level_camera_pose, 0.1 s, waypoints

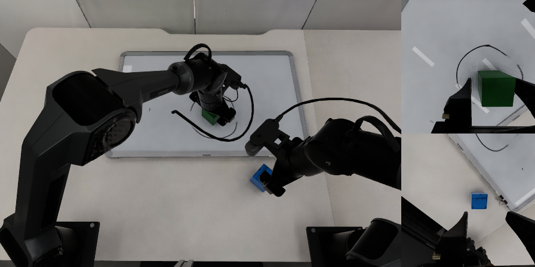R 174 537 139, -6 100 6, 70 0 71, 79. L 38 618 336, 12 99 12, 71 0 -71, 80. Camera 645, 0 92 40, 100 0 0
R544634285494600506570500571079 L510655334512599512571500429080

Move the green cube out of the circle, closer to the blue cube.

R544634285494600505570500571080 L509647334511599512571501430080
